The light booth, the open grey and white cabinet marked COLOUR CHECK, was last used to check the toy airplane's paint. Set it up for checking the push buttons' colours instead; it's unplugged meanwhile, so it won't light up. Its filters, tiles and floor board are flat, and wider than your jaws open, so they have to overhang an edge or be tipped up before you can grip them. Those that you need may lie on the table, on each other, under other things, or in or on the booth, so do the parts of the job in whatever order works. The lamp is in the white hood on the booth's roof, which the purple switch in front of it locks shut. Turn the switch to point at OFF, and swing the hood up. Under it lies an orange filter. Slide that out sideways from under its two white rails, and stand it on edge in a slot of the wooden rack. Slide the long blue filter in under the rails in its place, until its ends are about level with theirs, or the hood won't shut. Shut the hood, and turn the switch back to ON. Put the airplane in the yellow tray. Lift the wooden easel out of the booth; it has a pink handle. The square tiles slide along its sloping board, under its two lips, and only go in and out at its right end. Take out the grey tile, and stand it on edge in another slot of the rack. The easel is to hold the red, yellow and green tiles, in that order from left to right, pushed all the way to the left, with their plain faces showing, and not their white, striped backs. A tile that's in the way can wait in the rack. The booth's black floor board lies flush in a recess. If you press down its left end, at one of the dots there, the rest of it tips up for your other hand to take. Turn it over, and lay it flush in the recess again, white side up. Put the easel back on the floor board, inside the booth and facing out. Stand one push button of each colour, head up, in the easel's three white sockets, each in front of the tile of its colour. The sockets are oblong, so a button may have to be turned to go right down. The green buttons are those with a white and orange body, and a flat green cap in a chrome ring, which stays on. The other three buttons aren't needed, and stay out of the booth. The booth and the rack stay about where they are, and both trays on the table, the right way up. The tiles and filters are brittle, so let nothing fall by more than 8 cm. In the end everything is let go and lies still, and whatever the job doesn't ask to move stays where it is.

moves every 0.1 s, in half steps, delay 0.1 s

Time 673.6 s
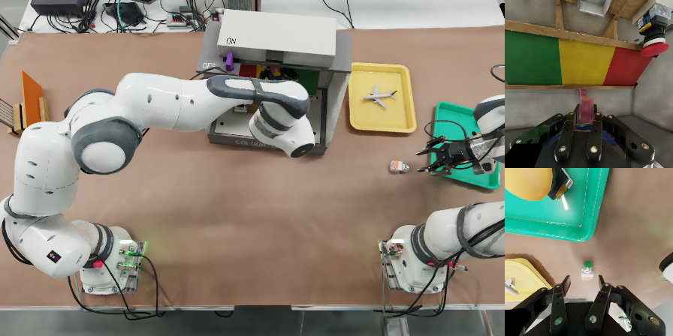C570 R648748347445583505490500400059e645594288 L512692414481518596402502480028e422630318

R498498500 L521498508498508504490
L522496506498508504490
L522496506498508502490
L518496506498508502490
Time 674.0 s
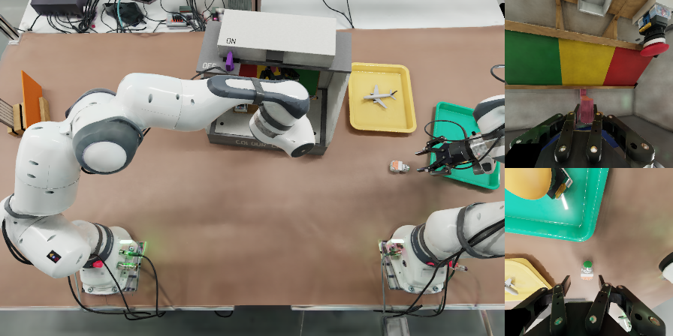C570 R648748346444583505490500400059e645594288 L513691414482518597402501482028e422630319

L512498503
L504500502
hold
hold
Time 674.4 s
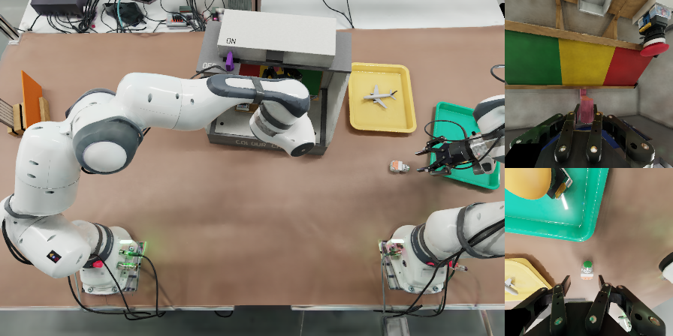C570 R648748346444583505490500400059e645594288 L515691415484519597401500484028e422630319

hold
hold
hold
hold
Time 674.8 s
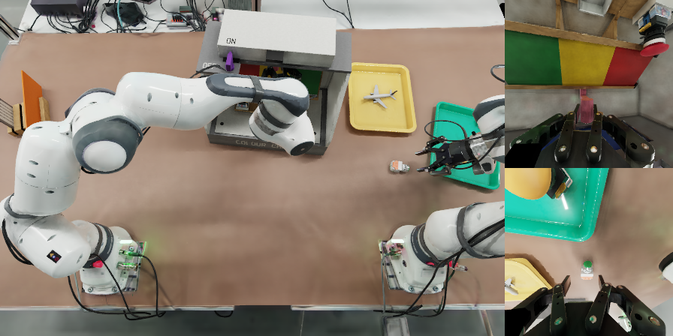C570 R648748346444583505490500400059e645594288 L515691415485519597401500484028e422630319

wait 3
L498504496
L499510494
L499512494
L499514494
L498512496
L498510496
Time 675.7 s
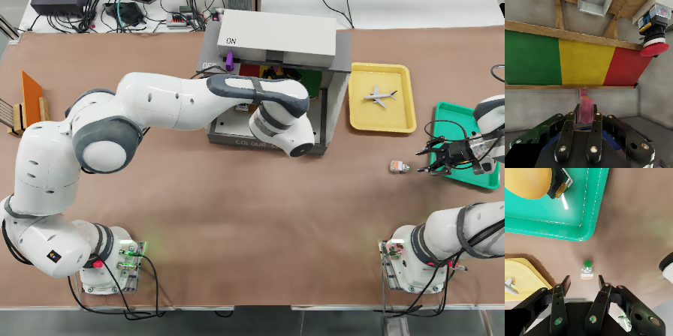C570 R648747347444583505490500400059e645594288 L515692415485519597401499485028e422630319

L496510496
L496512496
L496510496
L496510496
L498510498
L498508498
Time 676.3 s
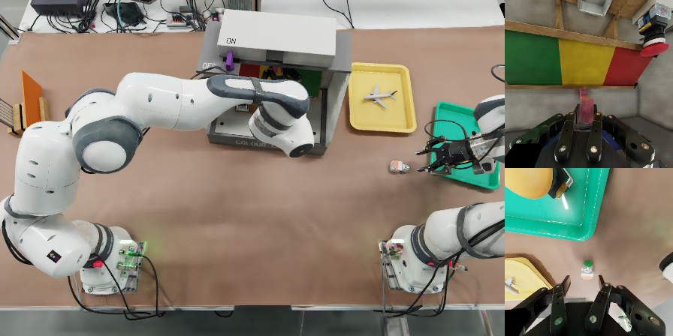C570 R648747347444583505490500400059e645594288 L515692414485519597401500484028e422630319

L500508498
L500508498
L500508498
L500508498
L500508500
L500508500
L500508500
L500508500
L500508500
L500508500
L500508500
R495504491500510500500 L500506500
R489510485500522498500 L500506500
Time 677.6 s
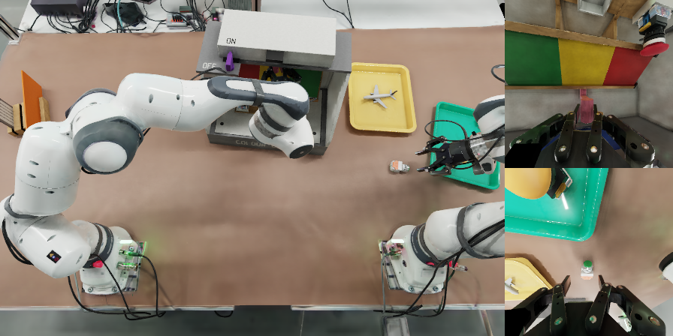C570 R647747346444583506489500401059e645594288 L515693414485518597401500484028e422630319

R483522486500522498500 L500506500
R481532490500516496500 L500506500
R476540498498508496500 L500506500
R476546504499502494500 L500506500
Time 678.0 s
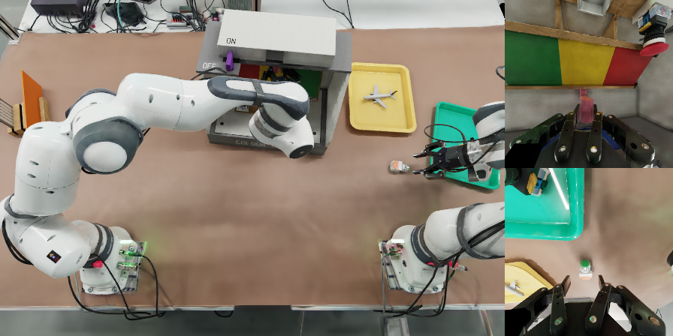C570 R644749345443581514478501403059e645594288 L515693414485518597401500484028e422630319

R484546503495498493500 L500506500
R488552499493494491500 L500506500
R494554497493494491500 L500506500
R496552500493494491500 L500506500
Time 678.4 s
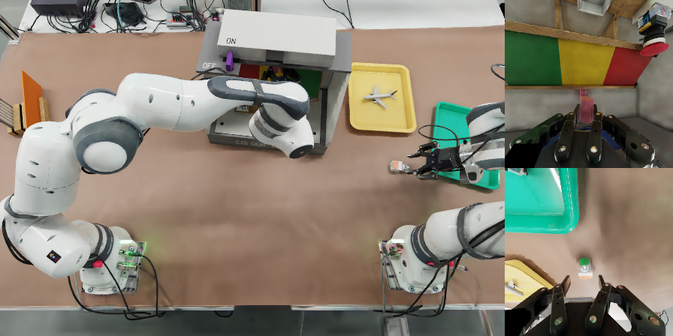C570 R640752346444581516477502403059e644595291 L515693414485518597401500484028e422630319

R502546500493494493500 L500506500
R504542502493494493500 L500506500
R503542506493496493500 L500506500
R501542508493496493500 L500506500
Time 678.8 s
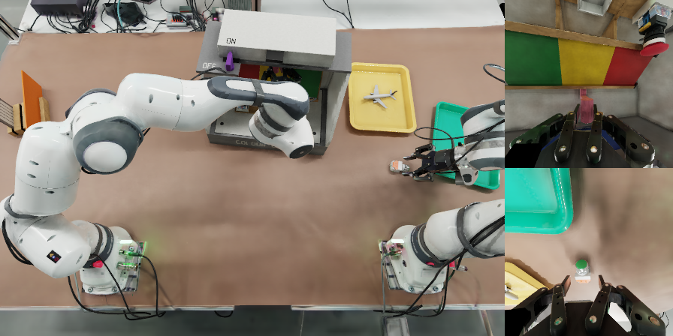C570 R638755345444581515477502403059e643596295 L515693414485518597401500484028e422630319

R499544508493494493500 L500506500
R501542506493494493500 L500506500
R503538506495494493500 L500506500
R508534505495494493500 L500506500
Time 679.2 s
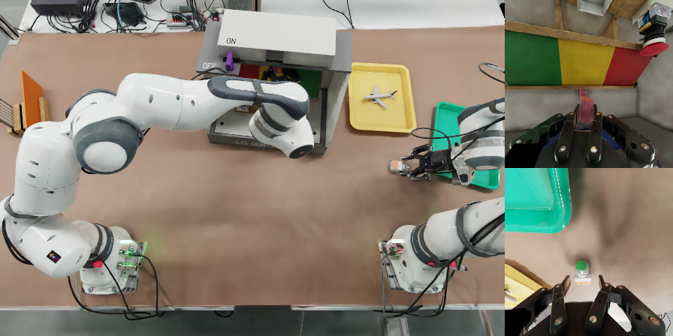C570 R637757346444581515477502403059e642596298 L515693414485518597401500484028e422630319

R508530505495496493500 L500506500
R508528505495496493500 L500506500
R508526505495496493500 L500506500
R508526503495496493500 L500506500
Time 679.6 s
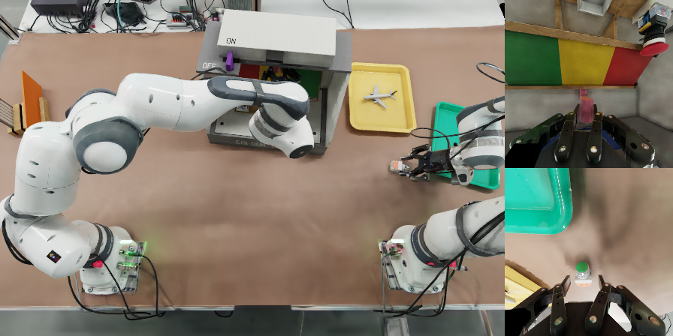C570 R638758347445582514478502403059e642597301 L515693414485518597401500484028e422630319

R506522499494496495500 L500506500
R505518494494498497500 L500506500
R503510494 L500506500
L500506500
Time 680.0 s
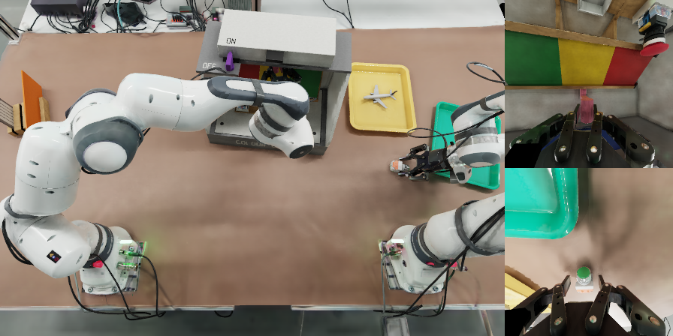C570 R638762346446583510479499402059e641598304 L515693414485518597401500484028e422630319

R500494500 L500506500
R498490502 L500506500
R498490502 L500506500
R498490502 L500506500
R498490502 L500506500
R498490502 L500506500
R498490502 L500506500
R498492502 L500506500
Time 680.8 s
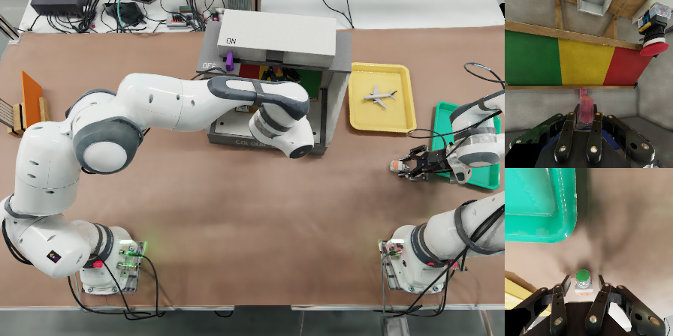C570 R638761346446583511479499402059e641599305 L515693414485518597401500484028e422630319

R498494500 L500506500
R498496496 L500506500
R499498494 L500506500
R499498492 L500506500
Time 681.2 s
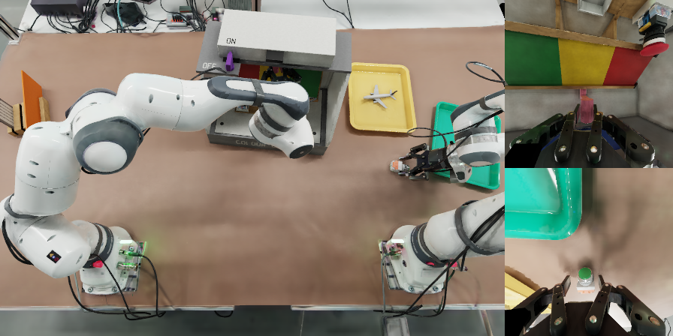C570 R638761347446583511479500402059e641598304 L515693414485518597401500484028e422630319

R501500494 L500506500
R502500496 L500506500
L500506500
L500506500
